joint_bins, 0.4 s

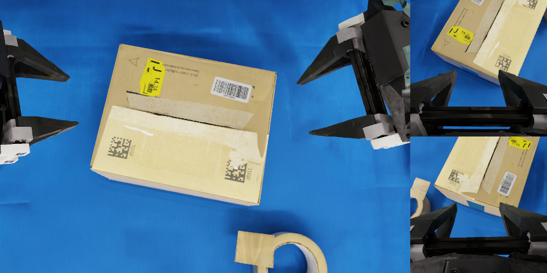R joints -11 -29 42 26 38 -39, 11 -137 222, -14 69 -71, 98 21 1, 59. L joints -8 -39 50 24 40 -36, 14 186 210, 17 -67 -72, -97 -26 1, 60. Camera -134 10 681, 21 -2 -98, 1 -100 2

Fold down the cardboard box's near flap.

128 128 128 128 128 128 255 128 127 128 128 130 128 254
